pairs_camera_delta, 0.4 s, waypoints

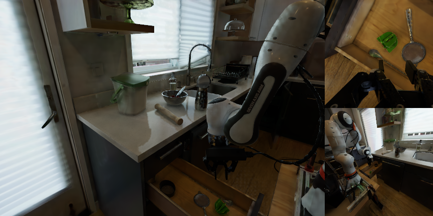R 256 299 688, 14 96 26, -97 8 23, 41. Camera 413, 0 -93 -36

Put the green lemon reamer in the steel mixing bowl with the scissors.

position x=+14 y=+50 z=+8 rotation rx=+4.9 ry=+33.9 rz=+11.5 grip=+31
